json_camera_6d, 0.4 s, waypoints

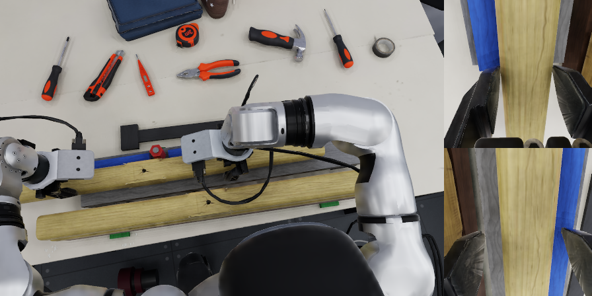R 7 25 607, -16 33 93, -17 -94 31, 65. L -289 65 593, 14 29 95, 15 94 -31, 43. Camera 682, 0 -30 -95
{"right": {"position": [0.007, 0.025, 0.607], "rotation": [-0.972, 0.111, -0.209, -0.173, -0.936, 0.308], "gripper": 0.065}, "left": {"position": [-0.289, 0.065, 0.593], "rotation": [0.978, -0.188, -0.090, 0.152, 0.939, -0.310], "gripper": 0.043}}

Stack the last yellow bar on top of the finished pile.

{"right": {"position": [0.007, 0.024, 0.607], "rotation": [-0.973, 0.102, -0.206, -0.163, -0.937, 0.309], "gripper": 0.066}, "left": {"position": [-0.294, 0.067, 0.592], "rotation": [0.977, -0.199, -0.084, 0.164, 0.937, -0.310], "gripper": 0.000}}
